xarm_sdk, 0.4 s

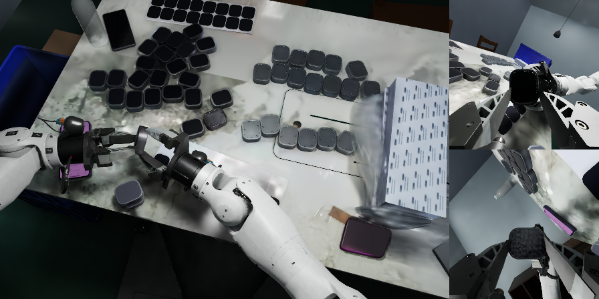R 417 203 129, 41 91 0, -58 26 -77, 60. L 409 216 126, 29 -95 -8, -81 -29 51, 49. Camera 111 -39 835, 41 7 -91, 16 -99 0
right.set_servo_cartesian([416.6, 203.2, 128.9, -90.1, 39.7, -24.2])
right.set_gripper_position(624)
left.set_servo_cartesian([409.1, 215.8, 125.9, 99.0, -58.8, 9.3])
left.set_gripper_position(511)

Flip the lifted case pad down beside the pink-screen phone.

right.set_servo_cartesian([416.6, 203.2, 128.8, -90.1, 39.7, -24.2])
right.set_gripper_position(506)
left.set_servo_cartesian([409.1, 215.8, 125.9, 98.2, -58.7, 10.0])
left.set_gripper_position(689)
